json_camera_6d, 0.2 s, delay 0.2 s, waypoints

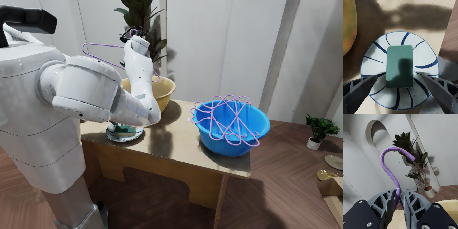R -220 -385 1050, -26 -42 87, 83 36 43, 14. L -285 30 1001, 42 76 50, 10 51 -85, 79. Camera 637, 0 -86 -51
{"right": {"position": [-0.220, -0.385, 1.050], "rotation": [0.489, -0.833, -0.260, 0.832, 0.355, 0.427], "gripper": 0.014}, "left": {"position": [-0.285, 0.030, 1.001], "rotation": [0.901, -0.411, -0.140, 0.100, 0.509, -0.855], "gripper": 0.079}}

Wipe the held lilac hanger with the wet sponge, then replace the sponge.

{"right": {"position": [-0.221, -0.394, 1.045], "rotation": [0.484, -0.833, -0.268, 0.835, 0.347, 0.428], "gripper": 0.000}, "left": {"position": [-0.286, 0.030, 1.001], "rotation": [0.900, -0.413, -0.136, 0.104, 0.507, -0.856], "gripper": 0.079}}
